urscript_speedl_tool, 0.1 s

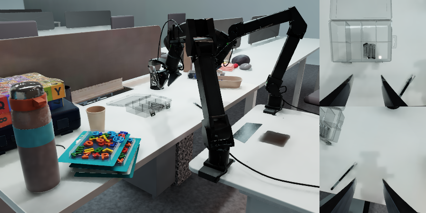R 234 326 1296, -44 87 21, 43 0 90, 48. L 25 338 1158, -26 94 22, 64 0 77, 49. Camera 465, 0 36 93, 100 0 0

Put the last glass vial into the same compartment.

speedl(in_tool([0.000, 0.000, 0.000, 0.00, 0.00, 0.00]), a=5) # right
rq_move(115) # right
speedl(in_tool([-0.006, 0.003, -0.001, 0.00, 0.00, 0.00]), a=5) # left
rq_move(110) # left
